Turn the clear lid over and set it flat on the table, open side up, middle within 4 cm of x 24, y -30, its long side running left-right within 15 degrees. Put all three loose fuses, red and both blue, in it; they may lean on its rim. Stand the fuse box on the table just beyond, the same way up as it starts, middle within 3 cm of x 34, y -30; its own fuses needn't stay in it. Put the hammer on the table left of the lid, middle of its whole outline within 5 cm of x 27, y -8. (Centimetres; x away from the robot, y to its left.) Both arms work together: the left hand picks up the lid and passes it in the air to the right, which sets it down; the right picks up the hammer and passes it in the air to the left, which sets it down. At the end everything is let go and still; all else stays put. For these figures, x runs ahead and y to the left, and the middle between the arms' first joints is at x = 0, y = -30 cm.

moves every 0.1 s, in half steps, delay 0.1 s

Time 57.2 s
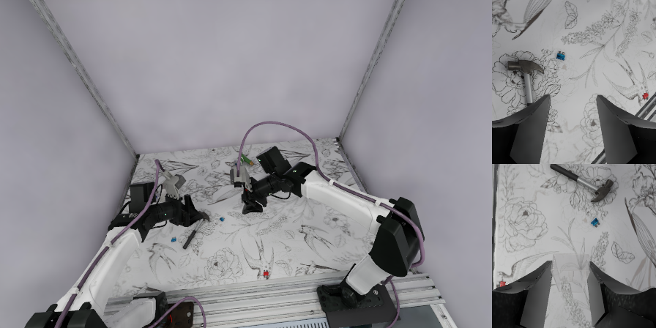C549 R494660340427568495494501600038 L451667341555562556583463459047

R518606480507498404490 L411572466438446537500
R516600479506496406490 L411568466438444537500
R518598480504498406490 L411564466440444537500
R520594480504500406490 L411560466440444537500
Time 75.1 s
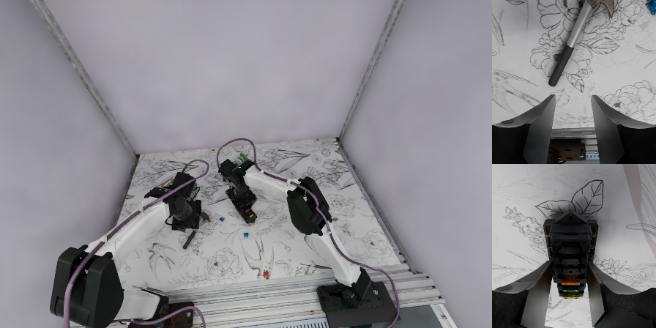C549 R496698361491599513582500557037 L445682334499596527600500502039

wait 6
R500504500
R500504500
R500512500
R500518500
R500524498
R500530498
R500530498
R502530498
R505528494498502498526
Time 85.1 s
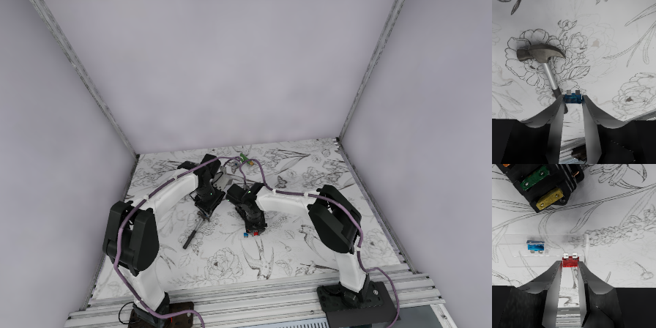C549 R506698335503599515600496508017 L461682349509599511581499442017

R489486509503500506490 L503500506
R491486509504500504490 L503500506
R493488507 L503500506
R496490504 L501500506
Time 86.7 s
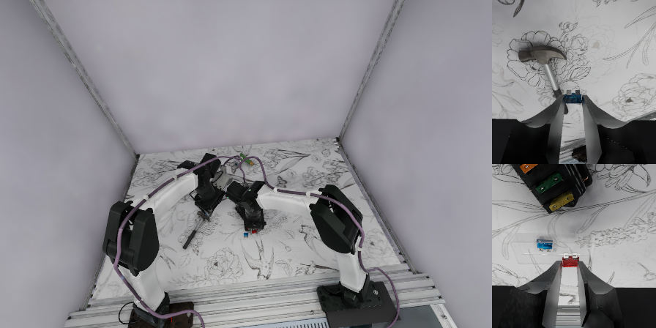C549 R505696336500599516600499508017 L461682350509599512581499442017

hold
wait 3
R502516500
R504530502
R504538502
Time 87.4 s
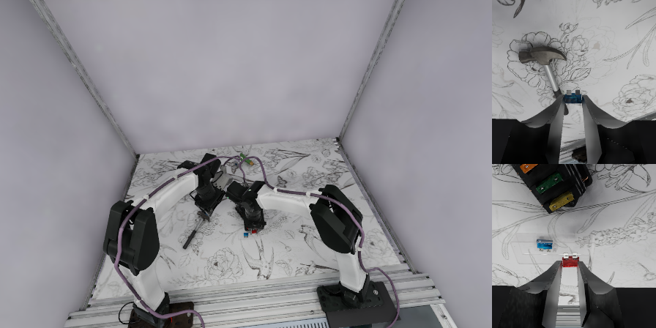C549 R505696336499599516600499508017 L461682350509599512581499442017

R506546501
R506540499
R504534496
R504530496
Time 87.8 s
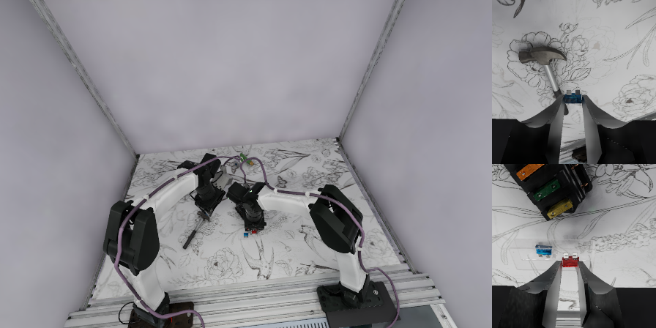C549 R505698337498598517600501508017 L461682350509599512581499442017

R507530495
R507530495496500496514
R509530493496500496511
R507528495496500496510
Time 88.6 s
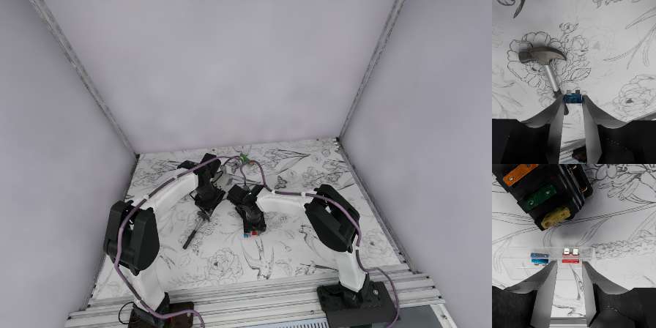C549 R505702336500599516600499508028 L461682350509599512581499442017

hold
R500470500
R500442500
R518406504
R533372511504498502500
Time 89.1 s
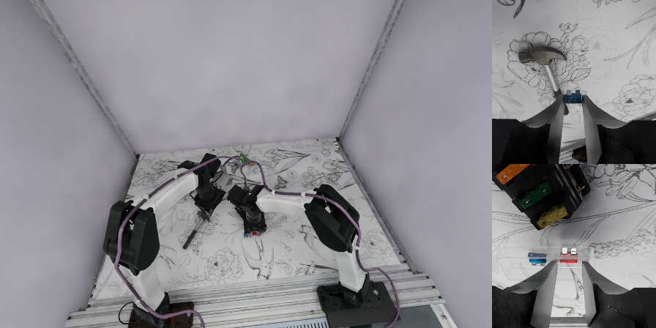C549 R506701336502599515600497508028 L461682350509599512581499442017

R577380519510496505500 L523504490500488500490
R614400524512494505500 L546506482500476500490
R643432523512492503507 L579512469500456500490
R655460520510490499507 L608518458500440502490
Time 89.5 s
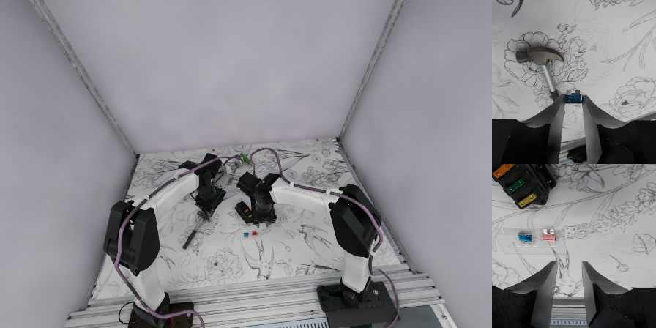C549 R520687340499598519600500507029 L465682349509599513585499448017

R645474521512486499508 L623524451500426502490
R630472526516484503500 L625526451500416502490
R602470527516484505500 L618524460502412502490
R578470525515484507500 L615520468506410503490
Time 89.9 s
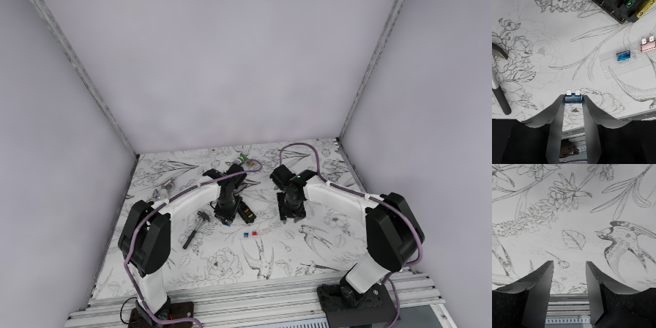C549 R545685343501598522600497507037 L484687339504599511596500473017

R548478520511484507500 L590528482508426501490
R535484513509484507500 L563540488508440503490
R513486507507488507500 L530542497506458503490
R501484506507490507500 L513542507508472503490
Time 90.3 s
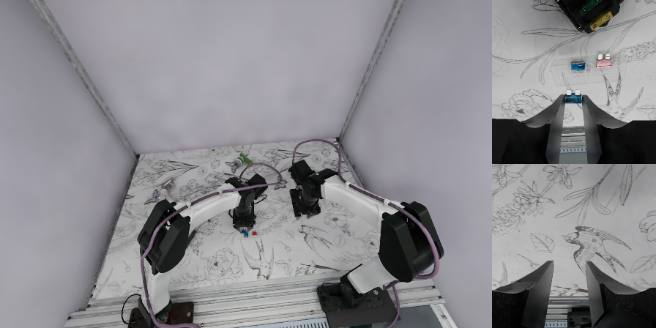C549 R554684345500597524599497511037 L496692335500599513600500501017

R490484503507492507500 L503530506506482503490
R488484503507494509500 L500520502506490505490
R488484503505496509500 L500510502506492505490
R488484503505496509500 L498508500503494506490
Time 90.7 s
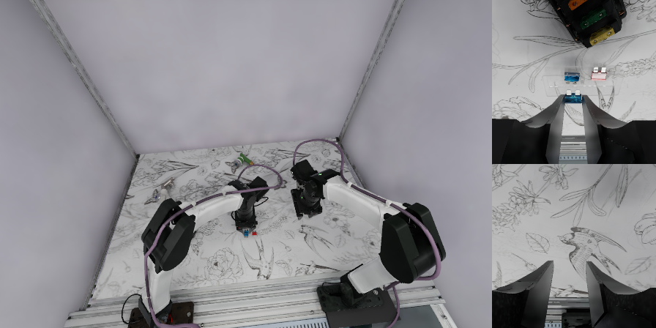C549 R554684345499597525599497513037 L497695336500599514600499506017

R490484503505498507500 L496508498503496506490
R492490503504498504500 L494508495503496506490
R494494503 L496506496501498506490
R498498504 L496504496
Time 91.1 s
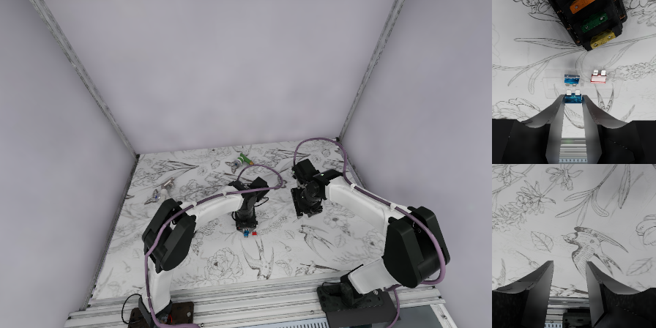C549 R553682345497596527599499514037 L497696336498599515600501508017

hold
hold
hold
hold
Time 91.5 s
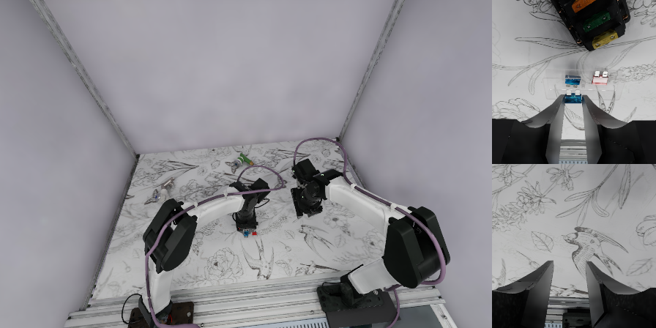C549 R553682345496596527599500514037 L497696336497599516600501508017

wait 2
L498508498
L500518498
L500526498
L500532498
L502526500
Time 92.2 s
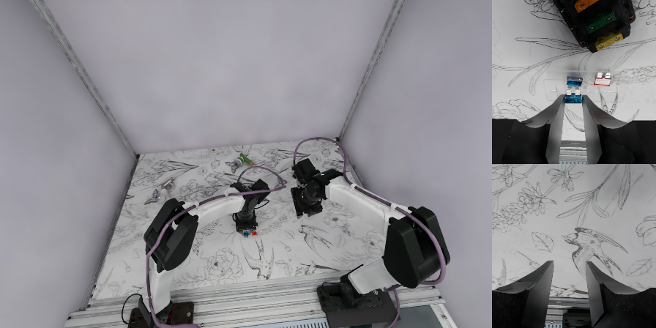C549 R553682346496596528599500514037 L496699335496599514600503508017

L506516505
L507506507505500494490
L507504507505500494490
L506502505502500496514
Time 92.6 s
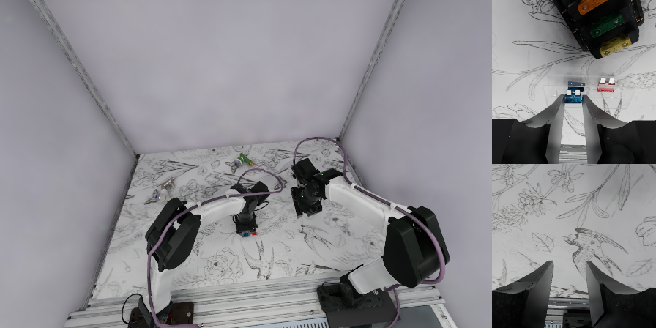C549 R553682346496596527599500514037 L496701335496599514600503508017

L506500505502500496511
L506498505502500496510
L504498502
hold
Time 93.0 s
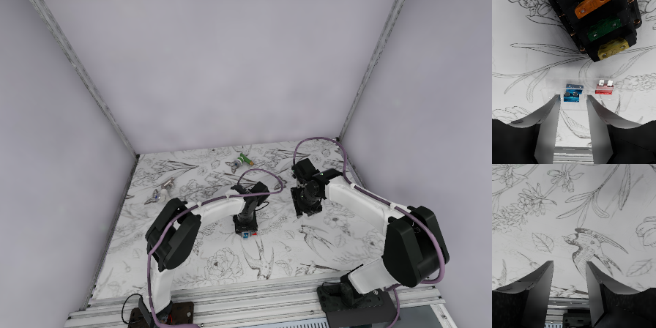C549 R553682346496596527599500514037 L497701336497599515600502508028

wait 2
L500496500
L500470500
L500442500
L478410500502500498500
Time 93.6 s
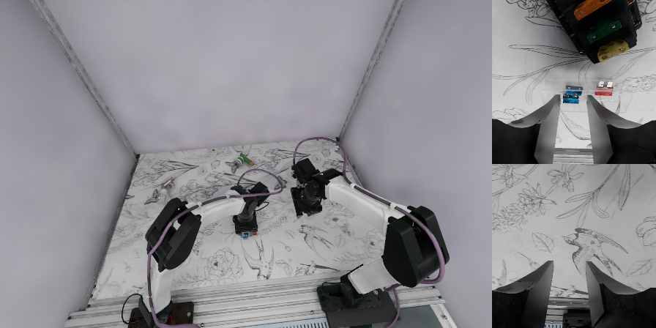C549 R553682346496596527599500514037 L496701335496599514600503508028

L460380502504502498500
L415390502508504497505
L379412501510506497505
L354446499510506501508
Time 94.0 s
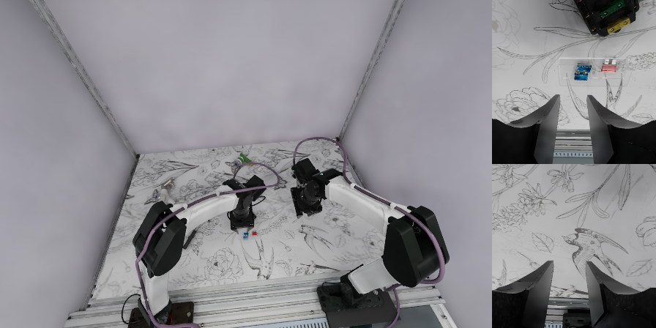C549 R553682346496596527599500514037 L488687336499598518600499509031

L348472492508508505505
L383482502510512503506
L409486506510514501500
L439486511510514501500
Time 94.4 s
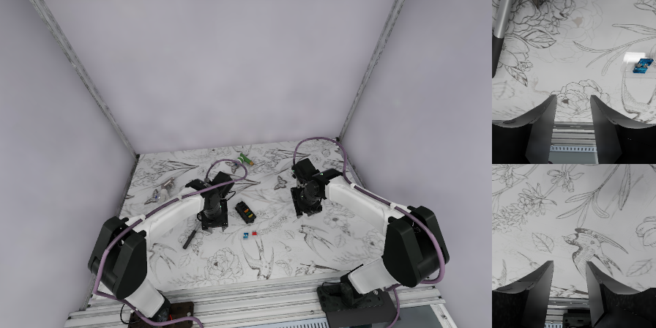C549 R553682346496596527599500514037 L466684334497598520599501510038

L455488510508514499500
L475490508506512499500
L487492507504510498500
L497494506504506498500
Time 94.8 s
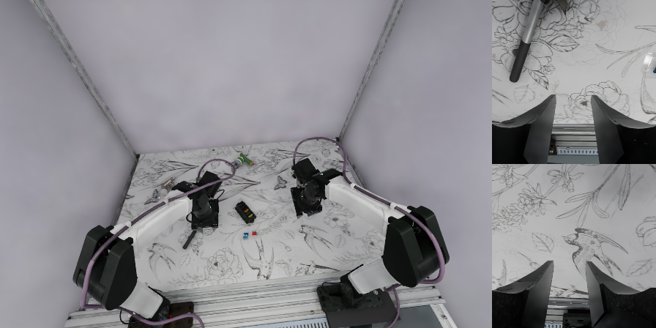C549 R553682346496596527599500514037 L461683334497597522600502506038

L499494506502506498500
L500494504
L500494504
L500494504
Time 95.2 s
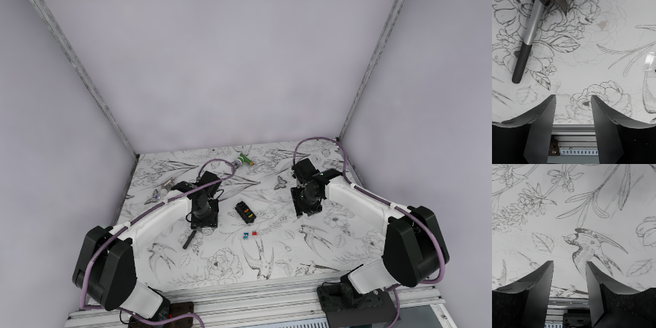C549 R553682346496596527599500514037 L461683334497597523600502504038

L502494504
L502496504
L502496502
L502498502
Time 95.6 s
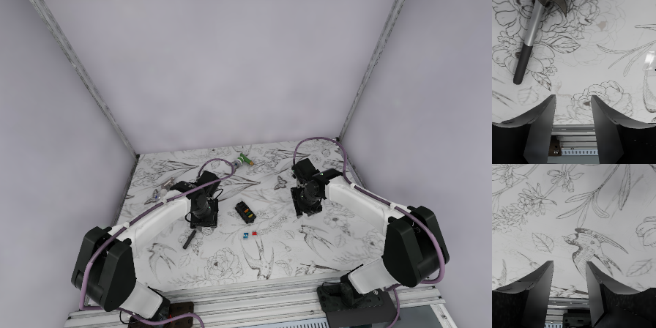C549 R553682346496596527599500514037 L461682334498597523600501503038

hold
hold
hold
hold
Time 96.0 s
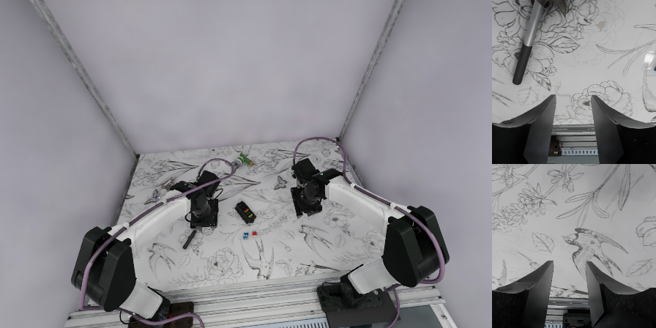C549 R553682346496596527599500514037 L461682334498597523600501503038

hold
hold
hold
hold
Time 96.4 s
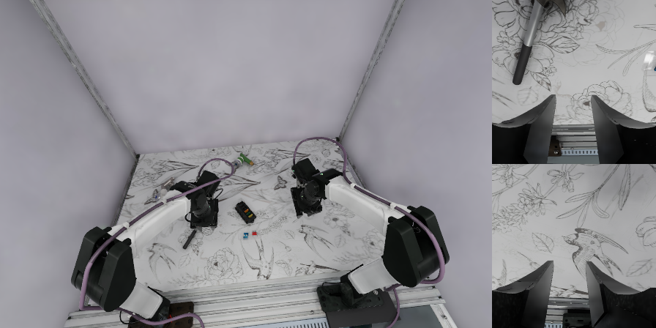C549 R553682346496596527599500514037 L461682334498597523600501503038

hold
hold
hold
hold
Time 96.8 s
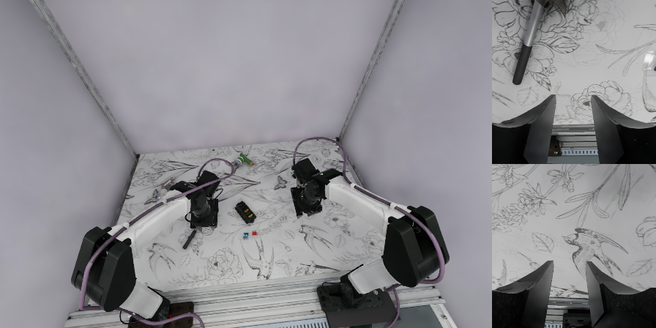C549 R553682346496596527599500514037 L461682334498597523600501503038

done
